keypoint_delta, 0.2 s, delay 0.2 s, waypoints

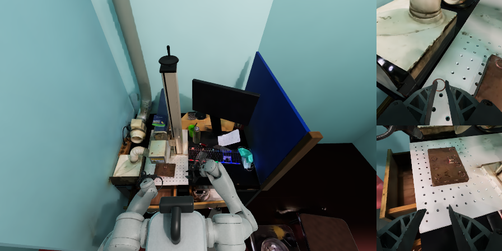R -39 1079 474, -68 71 18, 25 -1 97, 40. L -348 1123 481, -36 71 61, 86 0 50, 17. Camera 1163, -2 76 66, 100 2 0

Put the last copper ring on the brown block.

R500501500499498495501499504 L515499511550502506550502530
